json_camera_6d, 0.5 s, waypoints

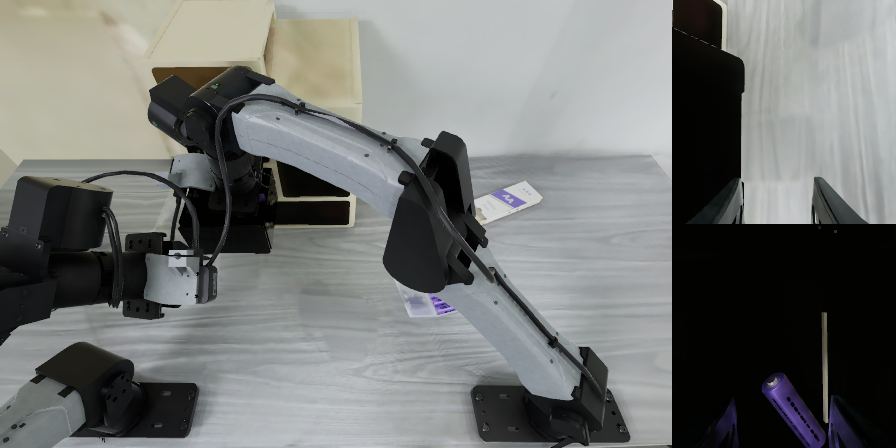R -159 -40 590, -16 31 94, 4 -95 32, 46. L -194 68 495, 49 7 87, 2 100 -9, 35. Camera 573, -1 -60 -80
{"right": {"position": [-0.159, -0.040, 0.590], "rotation": [-0.987, -0.085, -0.135, 0.038, -0.947, 0.320], "gripper": 0.046}, "left": {"position": [-0.194, 0.068, 0.495], "rotation": [0.869, -0.061, -0.491, 0.017, 0.995, -0.093], "gripper": 0.035}}

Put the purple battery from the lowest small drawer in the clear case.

{"right": {"position": [-0.157, -0.030, 0.603], "rotation": [-0.989, -0.084, -0.124, 0.038, -0.943, 0.331], "gripper": 0.047}, "left": {"position": [-0.194, 0.068, 0.495], "rotation": [0.869, -0.061, -0.490, 0.018, 0.996, -0.093], "gripper": 0.036}}
